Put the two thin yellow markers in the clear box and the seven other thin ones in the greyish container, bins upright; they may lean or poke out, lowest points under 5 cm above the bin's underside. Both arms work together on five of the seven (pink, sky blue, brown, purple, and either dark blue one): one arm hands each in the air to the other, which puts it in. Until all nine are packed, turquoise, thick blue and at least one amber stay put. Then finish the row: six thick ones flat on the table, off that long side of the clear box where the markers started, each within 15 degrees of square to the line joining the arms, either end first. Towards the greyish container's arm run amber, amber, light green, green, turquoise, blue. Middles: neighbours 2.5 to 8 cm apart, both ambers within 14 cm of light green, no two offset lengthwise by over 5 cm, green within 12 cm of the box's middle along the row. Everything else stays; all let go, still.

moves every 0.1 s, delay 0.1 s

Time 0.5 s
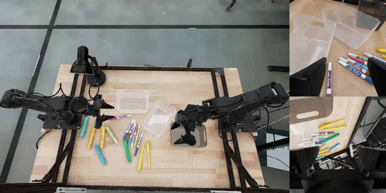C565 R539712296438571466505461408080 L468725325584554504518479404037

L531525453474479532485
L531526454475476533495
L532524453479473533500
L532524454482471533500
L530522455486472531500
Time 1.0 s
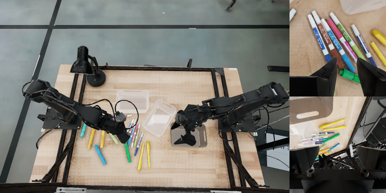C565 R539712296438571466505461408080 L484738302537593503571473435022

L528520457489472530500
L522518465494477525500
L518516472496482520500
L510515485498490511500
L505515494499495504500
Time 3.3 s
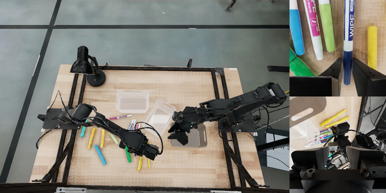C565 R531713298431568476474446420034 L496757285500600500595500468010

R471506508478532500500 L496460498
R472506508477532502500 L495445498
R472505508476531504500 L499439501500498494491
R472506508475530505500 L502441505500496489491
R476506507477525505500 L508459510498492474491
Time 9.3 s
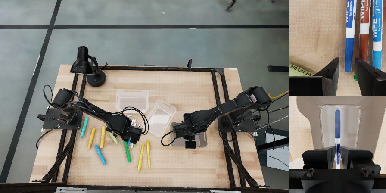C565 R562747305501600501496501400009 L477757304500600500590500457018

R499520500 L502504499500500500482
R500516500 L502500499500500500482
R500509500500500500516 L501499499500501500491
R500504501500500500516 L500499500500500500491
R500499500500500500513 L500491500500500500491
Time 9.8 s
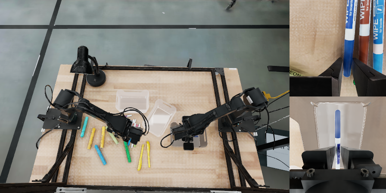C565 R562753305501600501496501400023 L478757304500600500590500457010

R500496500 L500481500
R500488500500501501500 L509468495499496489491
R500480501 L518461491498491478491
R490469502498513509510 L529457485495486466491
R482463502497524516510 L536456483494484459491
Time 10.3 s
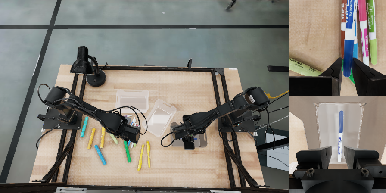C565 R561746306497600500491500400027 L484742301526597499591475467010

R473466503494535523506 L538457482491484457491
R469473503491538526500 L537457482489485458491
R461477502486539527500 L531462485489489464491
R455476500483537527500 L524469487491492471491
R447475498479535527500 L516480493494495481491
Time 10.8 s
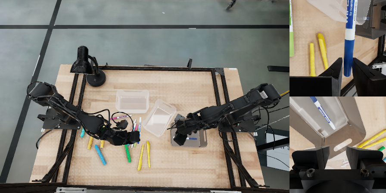C565 R543732306454589501439469427033 L501723293580560499559420493010

R443475497476533527500 L510488495496497488491
R441475496474529526500 L505495498498499495491
R442477495473526525500
R450480495476520521500
R458484496480515517500
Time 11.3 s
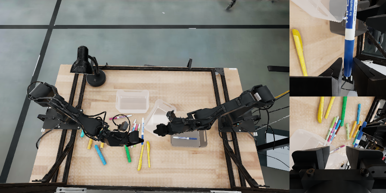C565 R512721304419559501441420487033 L504720292586551499551414498010

R473490498487509511500
R483493499491506507500
R493496500496503503500
R498499500
hold
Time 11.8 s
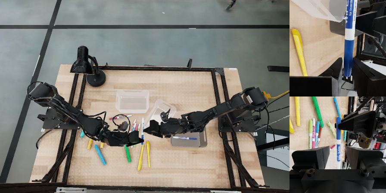C565 R506719304415552502448415500033 L504720292586551499551414498010

hold
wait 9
R493503500
R487507500
R485507500
R486506500
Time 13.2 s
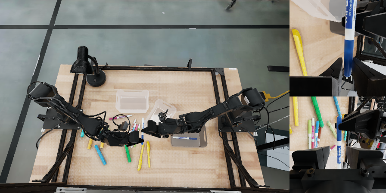C565 R502721304415552503448415500033 L504720292586551499551414498010

R491504499500499500467
R496502499500499500467
R499499499500500500480
R500500499500500500492
R500500499500500500492
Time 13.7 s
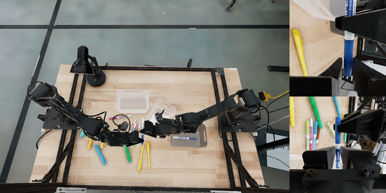C565 R500722304415552502448415500009 L504720292586551499551414498010

R500500499500500500492
L499500501500500500516
L499500500500500500516
R508497499501499499492 L490496500500500500513
R516494499502498498492 L482492501
R528499500511492491492 L475500504503502510491
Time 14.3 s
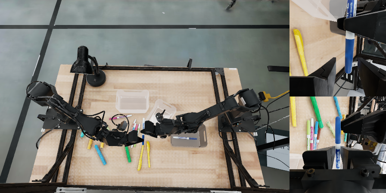C565 R504721304416554502446416496009 L499718292586552499552414497023

R536505501519487485492 L474512508506504520491
R546511502526480478492 L475529514509508533494
R552512502528475475492 L477540517510511541500
R554511502527470474492 L477545518509513545500
R554512502524469473492 L477545517508515546500
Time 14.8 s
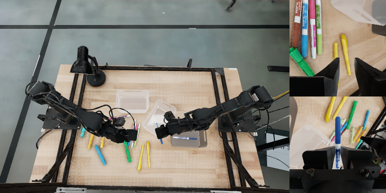C565 R528725305444583502433456441009 L487735299538593499590463476017

R554512501520466474492 L481538514505513539500
R554512502518464474492 L484532513502511533500
R553511502514463475492 L491525507501507518500
R552510502511463475492 L496520503500503508500
R544509501507468479492 L500511499
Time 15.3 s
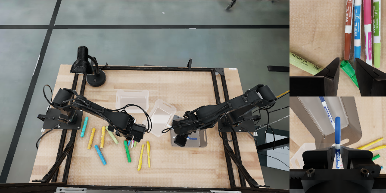C565 R553730305481598501468495405009 L482748304501600500593499463017

R537507501504474483492 L500504499
R524505501502483489492
R515503500501489492492
R506501499500495497492
hold
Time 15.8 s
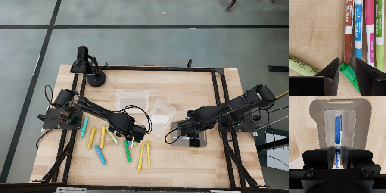C565 R565732306501600501496501400009 L482749304500600500593500463017

hold
hold
hold
R500508500 L504503495500498500500
R500516500 L507505491500496500500
R500531499 L508505488500496500500
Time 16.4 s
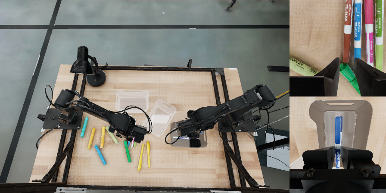C565 R565737306500600501496501400009 L483750301500600500594500466017

R499541499 L508506488500496500500
R499538499 L506506491500497500500
R499529500 L504506495
R499520499 L502508498
R500516500 L501510499
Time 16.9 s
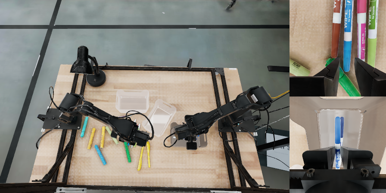C565 R565751305500600501496501400009 L485753298500600500595500470017

R500509500500500499516 L500510500
R500504500500500500516 L500509500
R500499500500500500513 L501508500
R501497501 L501506500
R499487500 L499503500500500500484
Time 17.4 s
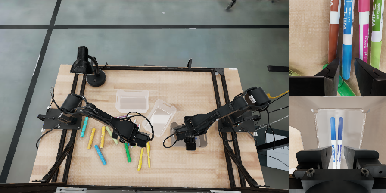C565 R565753305501600501496501400024 L485757298500600500595500470016

R499479500500502501500 L499500501500499500484
R489469502498513510510 L499500500500500500491
R481464504497524516510 L500500500500500500491
R470466504494534523506 L500491500500500500491
R466473504491538526500 L499482500
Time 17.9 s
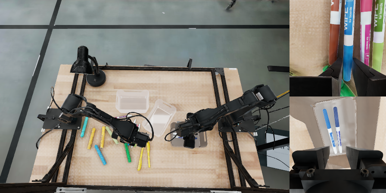C565 R556738306477597501463491408033 L485756298500600500595500470010

R458476503486539527500 L506469498499497489491
R452476502483538526500 L512461497499494479491
R445475500479536527500 L522456494498491466491
R441475498476533527500 L526456493496489459491
R439477497474529526500 L527457493494489457491
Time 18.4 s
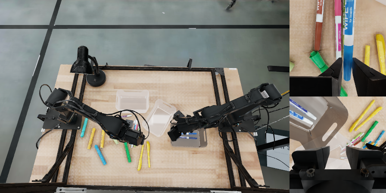C565 R529726307435576501432442455033 L494736296547588499587453483010

R439478497473526525500 L526457493493490458491
R448481497476520521500 L522464495493492464491
R457483497480515517500 L518469495493494470491
R472489498487509511500 L512480497496496480491
R482494499492505507500 L508486498497498488491
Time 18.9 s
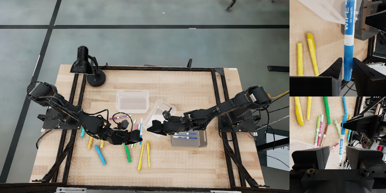C565 R507719306415553502447415497033 L503721293585553499553415498010

R492498500496502503500 L503494499499500495491
R497500500
hold
hold
hold
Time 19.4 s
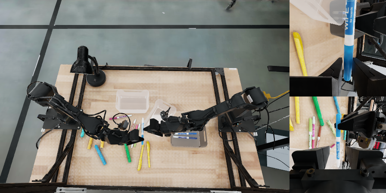C565 R506719306414552502448414499033 L504720293586551499551414498010

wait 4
R494502500
R487506500
R486508500
R487507500
R492504500500500500467
R497502499501500500467
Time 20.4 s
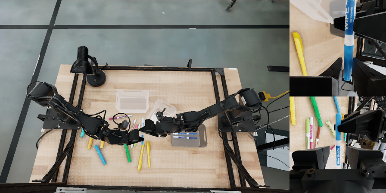C565 R500722306414552502448414500021 L504720293586551499551414498010

R500501499501500500479
R500500500500500500492
R500501501500500499492
R500500500500500500492
L500499501500499500516
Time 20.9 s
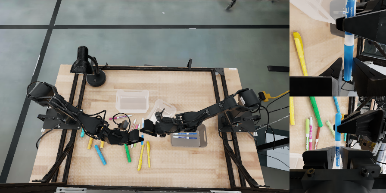C565 R500722306415552502448415500009 L504720293586551499551414498010

L499498501500499500516
R508498500501499499492 L490494501500500500513
R516495500502499498492 L482492501
R528499500511493491492 L477502505503502510500
R536505499520487484492 L476512509506504520500
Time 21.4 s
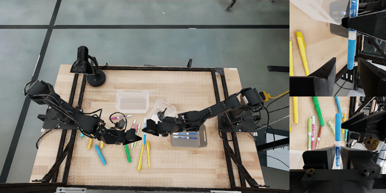C565 R505720306416555502445417494009 L498717294585553499553415496025

R545511500526479477492 L477529516509508533500
R549512501528475474492 L480540519510511541500
R553512500526470474492 L480546522510513546500
R553512500524469474492 L480546522508514546500
R553512499521466474492 L483539519505513539500
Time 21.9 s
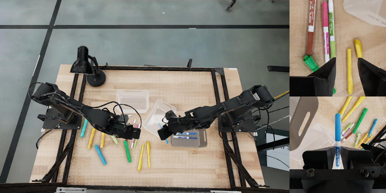C565 R533727306452588501436466431009 L487738304524597500593477471025

R553512500519464474492 L486534515503512533500
R552511501514463475492 L493526508501507519500
R551510501511463475492 L497521504500503508500
R543509500507468479492 L499511500
R536507500504474482492 L499505500
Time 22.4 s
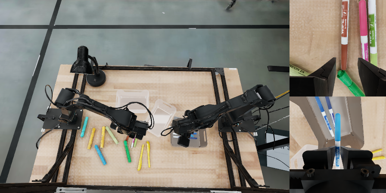C565 R556731305488599501479498402009 L484749307500600500593499463025

R524505500502483488492
R515503500501488493492
R506501500500495497492
R503501500
hold
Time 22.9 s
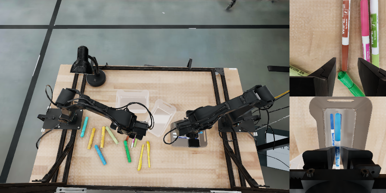C565 R563732306500600501496501400009 L484749307500600500593500463025

hold
hold
R500509499 L501508500
R500517500 L500516501
R500532500 L500519501
R499542500 L501518500
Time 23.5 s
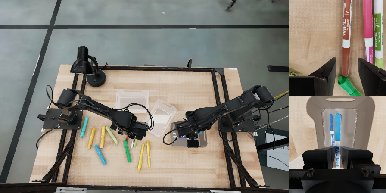C565 R563738306501600501496501400009 L484754307500600500593500463025

R499538499 L501513500
R499528499 L500510501
R499519500 L500503500500500500476
R501516501 L500500500500500500476
R500509500500499500516 L500500500500500500487
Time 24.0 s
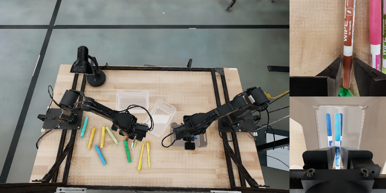C565 R563752305501600501496501400009 L484758307500600500593500463010

R500504499500499500516 L500499500500501500491
R500499500500500500513 L500491500500500500491
R501497500 L500481500500500500491
R500488500500501501500 L507468496500496489491
R499479500 L513461492499493479491
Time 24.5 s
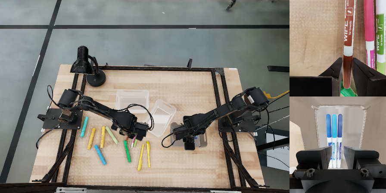C565 R563752305500600501496501400024 L484751307503600500593497463010

R489469502499513509510 L523457486496488466491
R482463504497524516510 L527456484494486459491
R472466506493534523506 L529456484492486456491
R468472507491538525500 L528456484491487457491
R460476505487539526500 L524463487491490464491
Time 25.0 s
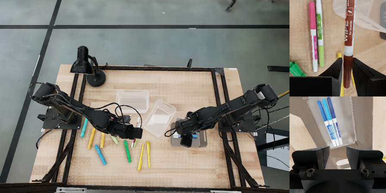C565 R553737307472596500456488411033 L498730300566575499574435486010

R454476504483537527500 L519469490492492471491
R447475502479535528500 L513479494494495481491
R442475501477533528500 L507487496496497488491
R440475500474530526500 L503494499498499495491
R440477500473526525500
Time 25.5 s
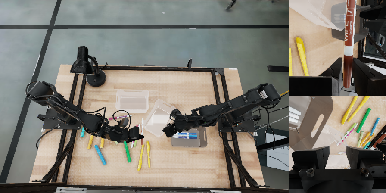C565 R526725309431573501433437461033 L504720296586550499550414498010

R449480499476520521500
R458483498480515517500
R472490499487509511500
R482494500492505507500
R492498500497502503500
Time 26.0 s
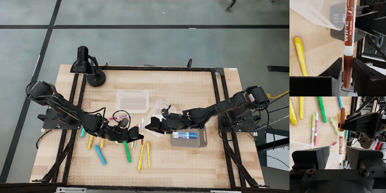C565 R507719308415553502447415498033 L504720296586551499551414498010

R498498500
hold
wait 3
R493503500
R487506500
R485508499
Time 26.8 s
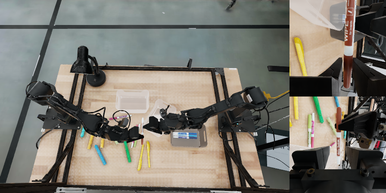C565 R503720309414552503448414499033 L504720296586551499551414498010

R486508500
R492506500500500500467
R497502500500500500467
R499501501500500499480
R500501500500500499492
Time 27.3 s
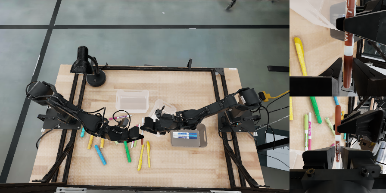C565 R500722309414552502448414500009 L504720296586551499551414498010

R500501499500500500492
R500502499500499500492
L500499500500500499516
L499499500500500499516
R508498499501500499492 L491496500501500500513
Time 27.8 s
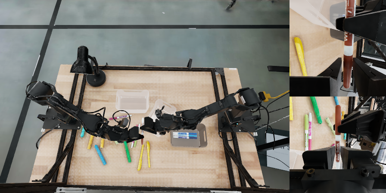C565 R500722309414552502448414500009 L504720296587550499550413498023

R516495499502499498492 L483492501
R527499499511493491492 L473496507508503505495
R533505499519487484492 L466504514516507510495
R542511498526479478492 L462516523526514517500
R547512498528475475492 L461526529533519523500
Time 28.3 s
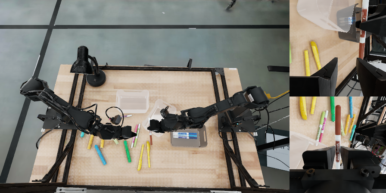C565 R516723308429571501433434465009 L488721303577564503561427470021

R550512499527471474492 L460531532535524526500
R550512498524469473492 L459530532533527527500
R550512498520467474492 L459529533530529528500
R550512497518465474492 L459530532528531529500
R549512498514464474492 L460529531524532528500
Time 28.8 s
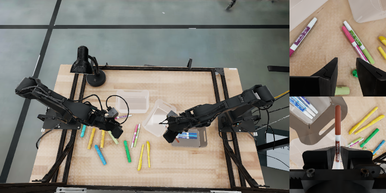C565 R539728307464593501446480418009 L469735317546588512555482419021

R548511499511463475492 L462528531521531528500
R541510499507468479492 L468524525515526524500
R534508499504473482492 L475520521511521520500
R522505499502483488492 L487518512505512511500
R514503499501489493492 L497517507502506505500
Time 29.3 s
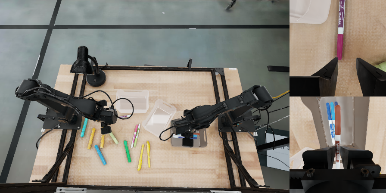C565 R559732306498600500492500400009 L454746328518596520516517403021

R506501499500495497492 L501510502
R502501500 L500504501
hold
hold
hold
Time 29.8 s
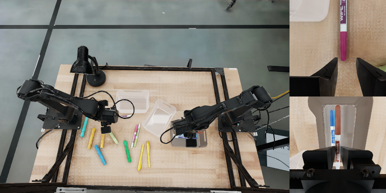C565 R560732306501600501496501400009 L455748329518596520515517403021

hold
R500508500 L502508504500499500500
R500516500 L504516507500498500500
R499531500 L504519507
R499542499 L504518505
R500538499 L503514503
R500529500 L502510502
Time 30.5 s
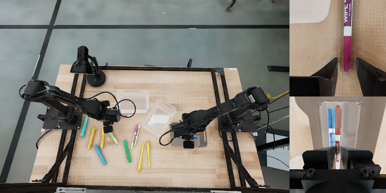C565 R560747305500600501496501400009 L457756331517596520517517403021

R499519500 L501505500500500500480
R501516500 L500502499500500500480
R499509500500500500516 L499501500500500500491
R501505500500500500516 L499500500500500500491
R501499500500500500513 L498492499500500501491
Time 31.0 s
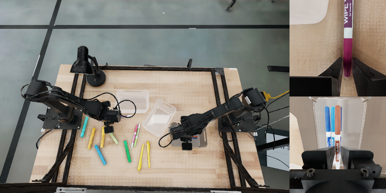C565 R560753305501600501496501400022 L457758331518596520517517403010

R501497500 L498484498
R500488500 L498477491500499499491
R500482501 L497474483500497498491
R497465501500504502510 L511474476496487489491
R494453500500507504510 L523476475494478482491
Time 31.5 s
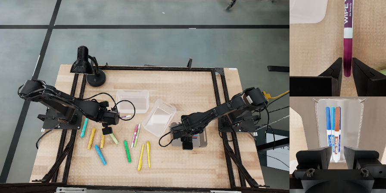C565 R559743305499600500493500400030 L459746324524595520529513405010

R479457499498518512506 L535476471489471475491
R468470499497527518500 L541475469487468471491
R459479499493534523500 L543474468483467470491
R455482499490535525500 L542474468481468470491
R454484498486535525500 L542474468477470470491
